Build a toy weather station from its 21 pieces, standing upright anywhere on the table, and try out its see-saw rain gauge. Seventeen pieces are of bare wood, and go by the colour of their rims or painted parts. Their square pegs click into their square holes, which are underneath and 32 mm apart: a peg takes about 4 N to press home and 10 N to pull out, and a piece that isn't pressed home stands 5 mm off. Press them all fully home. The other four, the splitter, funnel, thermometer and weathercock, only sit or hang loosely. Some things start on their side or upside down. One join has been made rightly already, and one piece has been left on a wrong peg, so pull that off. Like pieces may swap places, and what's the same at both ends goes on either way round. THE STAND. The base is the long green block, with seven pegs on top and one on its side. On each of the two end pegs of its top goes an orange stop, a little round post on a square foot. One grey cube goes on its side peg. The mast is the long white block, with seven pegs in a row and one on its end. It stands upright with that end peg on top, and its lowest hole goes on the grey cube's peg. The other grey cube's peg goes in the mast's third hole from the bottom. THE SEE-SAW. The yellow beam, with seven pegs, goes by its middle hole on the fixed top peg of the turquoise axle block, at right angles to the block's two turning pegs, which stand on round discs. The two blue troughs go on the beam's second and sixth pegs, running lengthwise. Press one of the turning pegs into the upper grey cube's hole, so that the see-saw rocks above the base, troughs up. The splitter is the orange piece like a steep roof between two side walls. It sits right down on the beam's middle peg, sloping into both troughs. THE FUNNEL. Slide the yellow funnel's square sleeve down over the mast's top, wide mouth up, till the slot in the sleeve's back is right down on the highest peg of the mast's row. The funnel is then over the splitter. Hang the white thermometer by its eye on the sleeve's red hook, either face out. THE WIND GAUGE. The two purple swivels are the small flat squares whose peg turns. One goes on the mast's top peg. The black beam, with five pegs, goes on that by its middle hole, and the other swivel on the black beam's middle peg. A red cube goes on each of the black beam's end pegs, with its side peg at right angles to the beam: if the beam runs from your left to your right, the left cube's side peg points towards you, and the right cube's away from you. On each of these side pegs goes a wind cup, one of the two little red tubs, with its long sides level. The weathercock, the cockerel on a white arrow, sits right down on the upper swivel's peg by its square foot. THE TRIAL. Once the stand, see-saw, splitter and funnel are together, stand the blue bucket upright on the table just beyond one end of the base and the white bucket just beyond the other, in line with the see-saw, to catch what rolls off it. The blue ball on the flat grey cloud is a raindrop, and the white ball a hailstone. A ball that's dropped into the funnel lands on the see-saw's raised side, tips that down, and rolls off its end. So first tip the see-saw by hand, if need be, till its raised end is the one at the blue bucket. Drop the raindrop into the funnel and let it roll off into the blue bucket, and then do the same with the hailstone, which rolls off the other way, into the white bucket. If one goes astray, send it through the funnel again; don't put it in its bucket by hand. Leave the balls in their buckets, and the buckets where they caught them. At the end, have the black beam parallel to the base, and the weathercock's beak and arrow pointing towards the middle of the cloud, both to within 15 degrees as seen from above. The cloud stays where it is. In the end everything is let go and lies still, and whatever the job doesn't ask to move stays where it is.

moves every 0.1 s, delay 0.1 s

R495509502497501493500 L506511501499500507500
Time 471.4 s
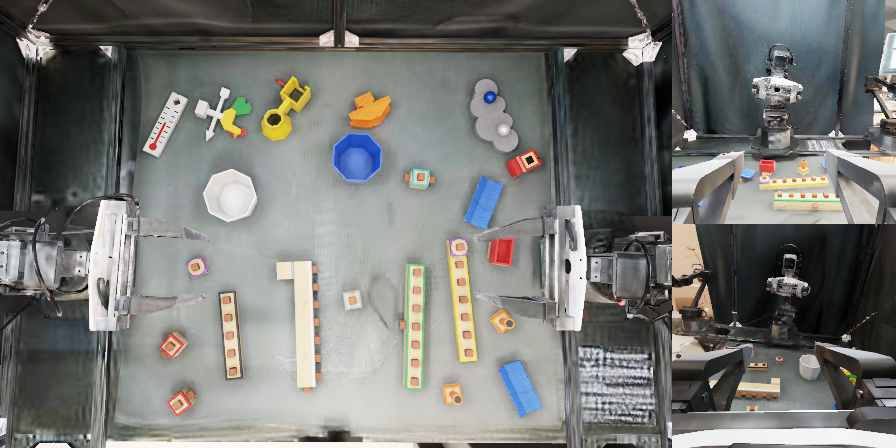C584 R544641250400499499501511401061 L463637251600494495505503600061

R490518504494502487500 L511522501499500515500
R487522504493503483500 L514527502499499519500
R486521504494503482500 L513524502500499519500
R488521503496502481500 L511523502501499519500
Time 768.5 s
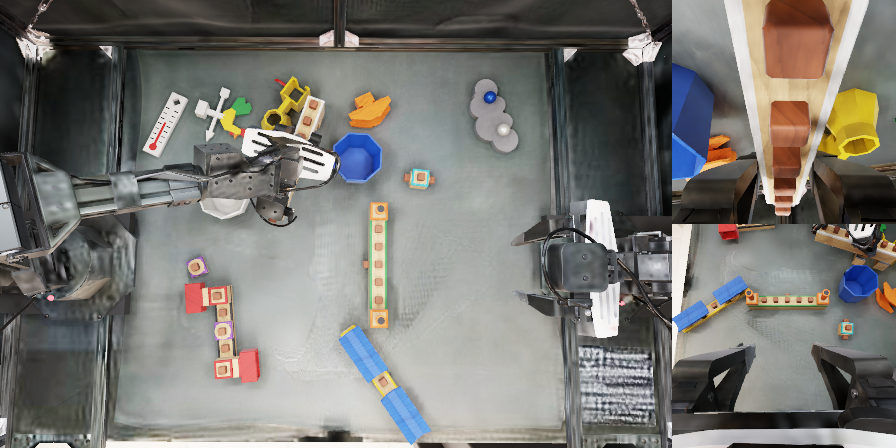C584 R560651250443582499499498400055 L489703311516586548595500468031

L504499503501501498490
L502500503
L500500504
L500499504
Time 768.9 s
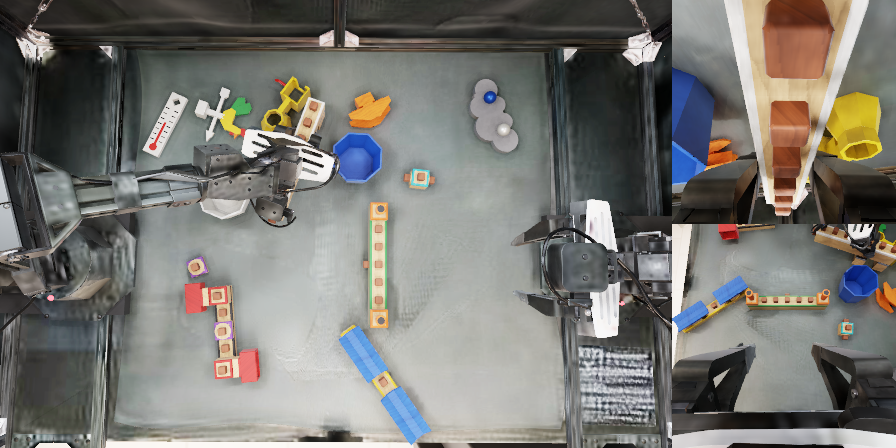C584 R560651250443582499499498400055 L489704311517586548595500467031

L502497504
L502497504
L501498504
L502497504
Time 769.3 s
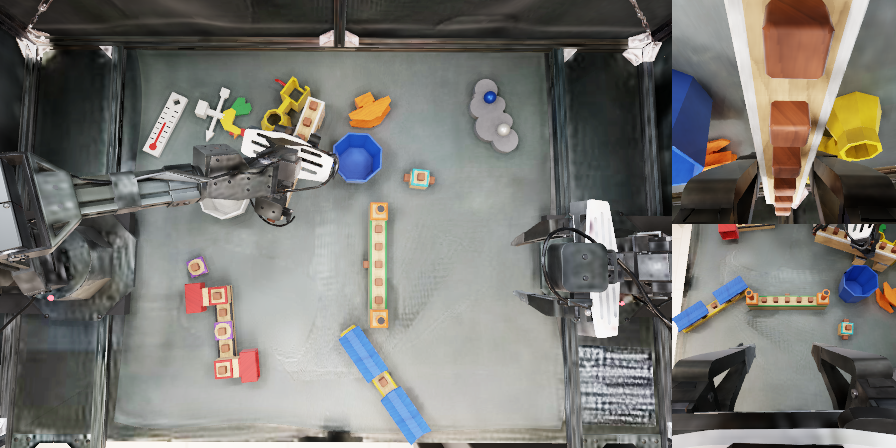C584 R560651250443582499499498400055 L489704311518586549594500467031

L502498503
L501497503
L501498503
L502497503
L501498502
L500498502
L500498502
L501498501
L501498501
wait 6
L503499497
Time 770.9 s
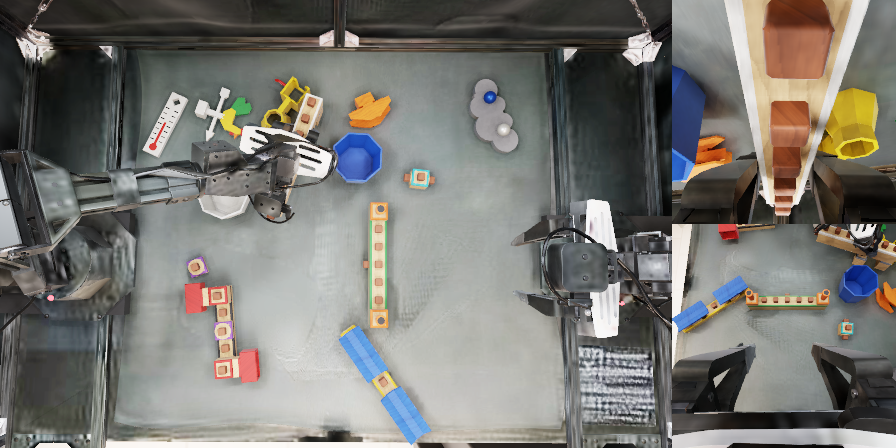C584 R560651250443582499499498400055 L488704313517585549595499468031

L503499497
L503499497
L503497497
L503496498
L508489503501503498490
L513482509502504497490
L510484508501503497490
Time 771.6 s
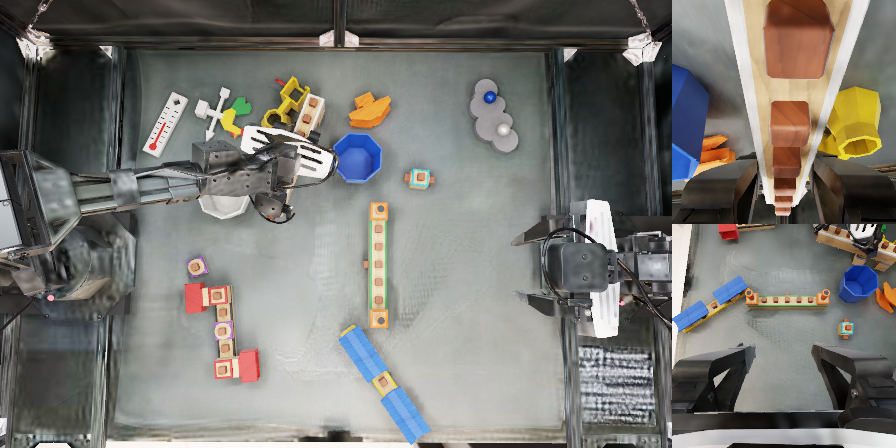C584 R560651250443582499499498400055 L489703313518585549594499466031

L505489506
L500496502
L499500499
L498502497
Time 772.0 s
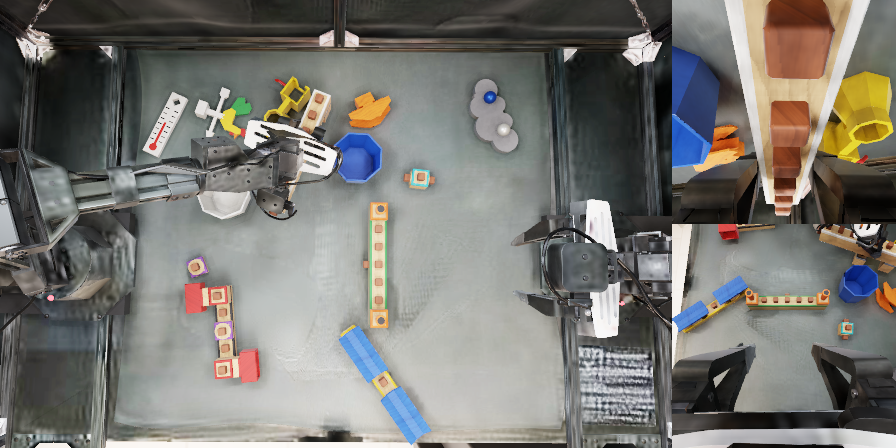C584 R560651250443582499499498400055 L491702314521585549593498464031

L496504496
L495504496
L496503496
L498502495
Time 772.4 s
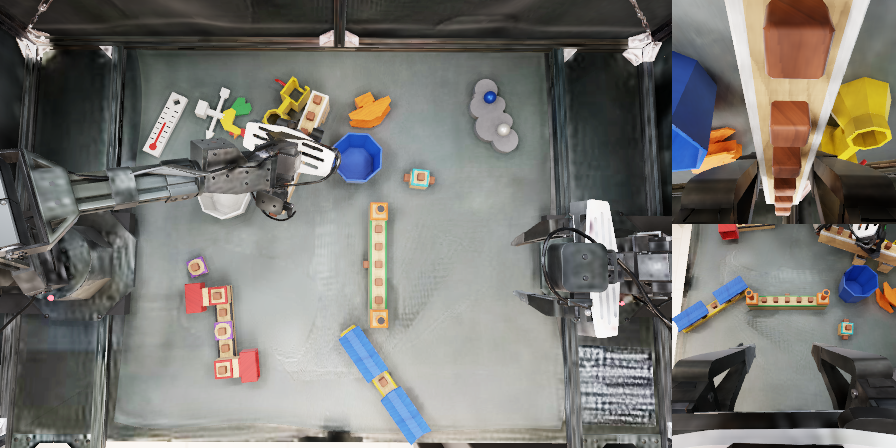C584 R560651250443582499499498400055 L490703313521585549594497465031

L498501496
L498500497
L498500497
L498499498
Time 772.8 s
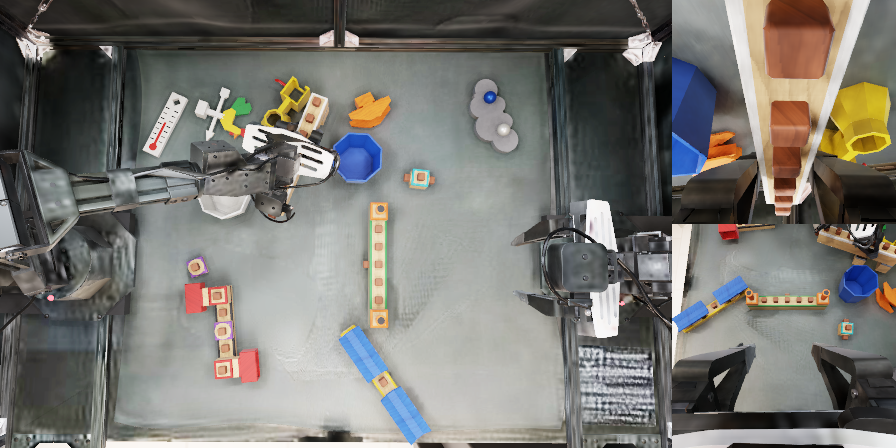C584 R560651250443582499499498400055 L490703313521585549593497465031

L498499498
L499499498
hold
hold
hold
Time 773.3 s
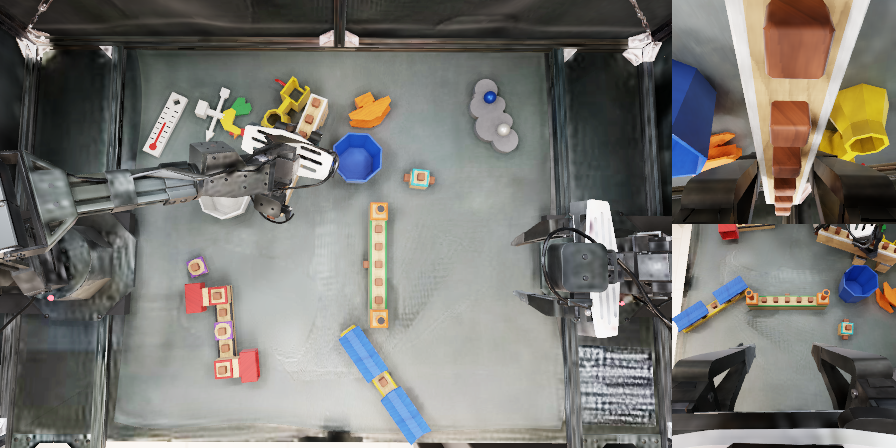C584 R560651250443582499499498400055 L490703312521585549593497464031

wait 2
L499500501
L498500502501499500490
L498499502
L497500502501499501490
L498501500
